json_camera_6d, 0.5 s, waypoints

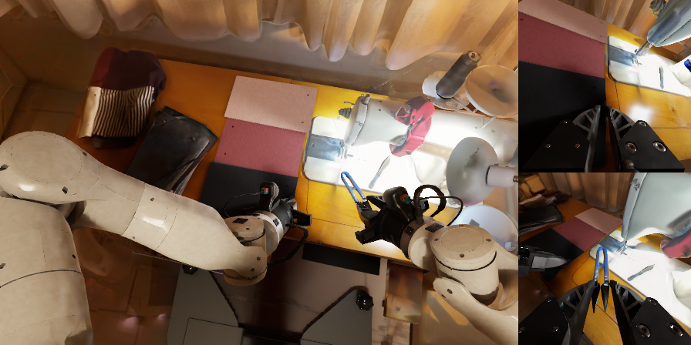R 217 66 736, -32 -29 90, 89 -43 17, 26. L 68 71 822, 40 -24 88, 91 4 -40, 9. Camera 800, -1 -40 -92
{"right": {"position": [0.217, 0.066, 0.736], "rotation": [-0.336, -0.854, -0.397, 0.887, -0.429, 0.173], "gripper": 0.026}, "left": {"position": [0.068, 0.071, 0.822], "rotation": [-0.061, -0.969, -0.239, 0.915, 0.042, -0.402], "gripper": 0.009}}

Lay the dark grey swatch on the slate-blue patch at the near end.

{"right": {"position": [0.217, 0.066, 0.735], "rotation": [-0.336, -0.854, -0.397, 0.887, -0.429, 0.173], "gripper": 0.000}, "left": {"position": [0.068, 0.071, 0.823], "rotation": [-0.068, -0.969, -0.236, 0.917, 0.033, -0.399], "gripper": 0.023}}
